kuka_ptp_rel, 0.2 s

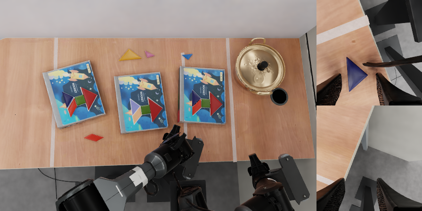R joints -71 62 -33 0 47 -1, 80 -354 103, 13 -33 -93, -93 -37 0, 42. L joints -59 98 -53 1 53 50, 153 -79 19, -2 3 -100, -95 33 3, 48. Camera 146 5 853, 19 -7 -98, 1 -100 7

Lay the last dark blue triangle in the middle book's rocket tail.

R: GRIP(43.3)
L: PTP_REL {A1 -0.14, A2 0.43, A3 0.25, A4 0.42, A5 -0.61, A6 -0.09}
L: GRIP(47.1)
